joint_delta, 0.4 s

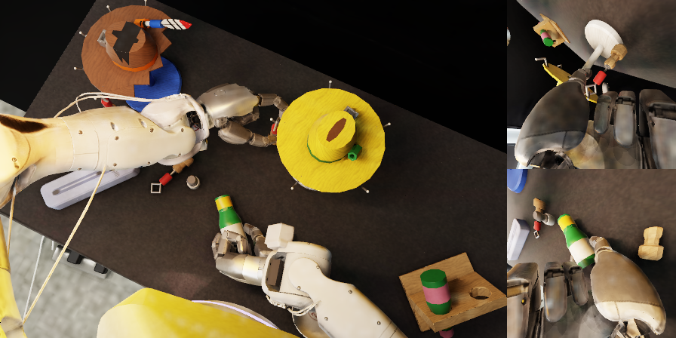R joints 48 -29 4 97 133 -32 22, 296 109 28, 57 55 -61, 69 -72 0, 45, tips -47 -67 197, -45 -124 201, -22 -78 100, -2 -81 93, 16 -87 81. L joints 82 -47 -28 81 -54 -26 12, 510 119 115, 8 -77 -64, 99 11 0, 38, tips -46 72 192, -44 122 197, -20 79 100, 0 81 94, 18 85 83. Camera 246 37 955, 20 10 -98, 45 -90 0

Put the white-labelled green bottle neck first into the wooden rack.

R504490503519511503512455m500500500r500500500 L509444494529502510517502t500500500i500500500
